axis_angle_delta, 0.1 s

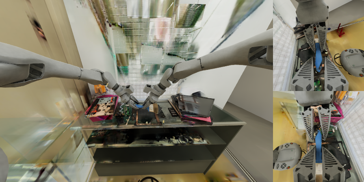R 601 -29 175, 25 46 -85, 97 -12 22, 26. L 604 28 183, 16 -62 -77, -93 16 -32, 47. Base. Camera 52 26 572, 91 1 -41, 0 -100 -2

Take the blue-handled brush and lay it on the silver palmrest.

right position: 0.0 0.0 0.0; gripper: 0.0
left position: 0.1 0.0 -0.1; gripper: 0.4
base: 0.0 0.0 0.0
